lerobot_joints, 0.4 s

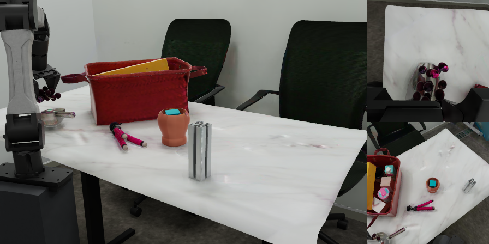R joints 27 109 88 -49 -12 -41, 364 191 99, 21 34 -91, 93 -36 8, 54. Camera -736 -593 432, 91 26 -32, 27 -96 -1
{"j1.pos": 26.6, "j2.pos": 108.8, "j3.pos": 88.5, "j4.pos": -49.1, "j5.pos": -12.2, "j6.pos": -40.8, "grip.pos": 73}

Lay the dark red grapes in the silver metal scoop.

{"j1.pos": 27.8, "j2.pos": 109.1, "j3.pos": 81.8, "j4.pos": -41.8, "j5.pos": -11.7, "j6.pos": -40.8, "grip.pos": 20}
